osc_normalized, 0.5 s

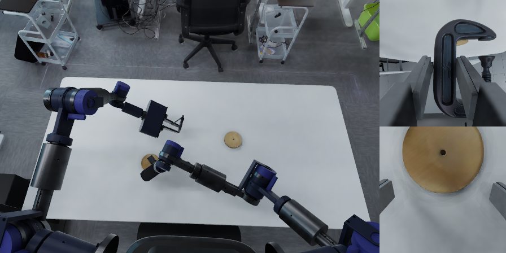R 370 182 44, 26 23 -94, 64 -76 -1, 90. L 548 88 111, -13 -87 -48, 97 -20 11, 23. Camera 17 15 1236, 44 1 -90, 5 -100 1

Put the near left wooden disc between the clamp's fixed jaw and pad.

[0.012, 0.000, -0.091, 0.000, 0.000, 0.000, -1.00, 0.000, 0.000, 0.000, 0.000, 0.000, 0.000, 1.00]
